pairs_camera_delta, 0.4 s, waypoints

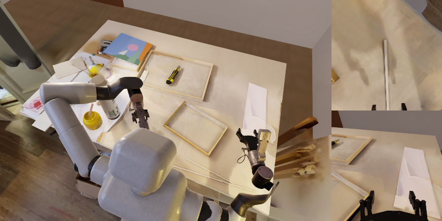R 410 107 969, 9 -64 76, 99 9 -5, 71. L -138 49 1085, 0 54 84, -95 27 -17, 54. Camera 985, -1 -54 -84

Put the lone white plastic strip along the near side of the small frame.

L: position x=+0 y=+7 z=+14 rotation rx=+0.1 ry=+0.1 rz=+0.0 grip=-18
